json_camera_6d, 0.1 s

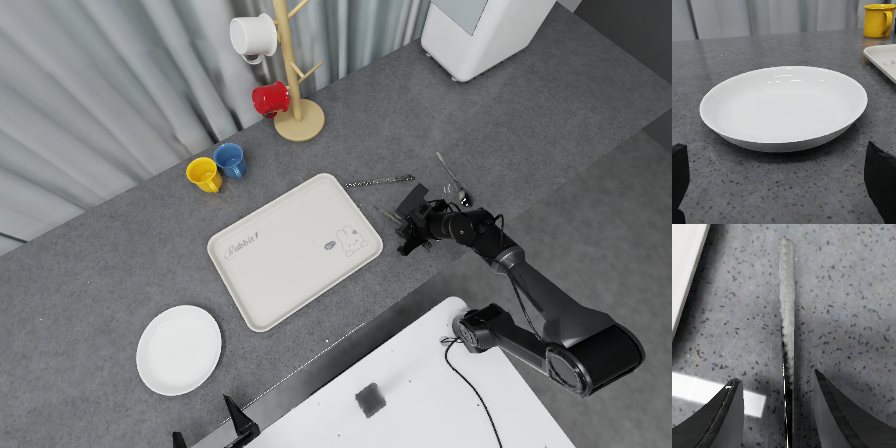R 174 6 780, -36 1 93, 65 -71 26, 36. L -257 384 608, -56 -71 44, 83 -47 30, 100. Camera 760, 0 -36 -93
{"right": {"position": [0.174, 0.006, 0.780], "rotation": [-0.663, -0.705, -0.251, 0.654, -0.709, 0.262], "gripper": 0.036}, "left": {"position": [-0.257, 0.384, 0.608], "rotation": [0.005, -0.531, -0.847, 0.832, -0.468, 0.298], "gripper": 0.100}}

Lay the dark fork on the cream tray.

{"right": {"position": [0.175, 0.010, 0.795], "rotation": [-0.660, -0.717, -0.225, 0.666, -0.697, 0.266], "gripper": 0.036}, "left": {"position": [-0.257, 0.384, 0.608], "rotation": [0.005, -0.531, -0.847, 0.832, -0.468, 0.298], "gripper": 0.100}}
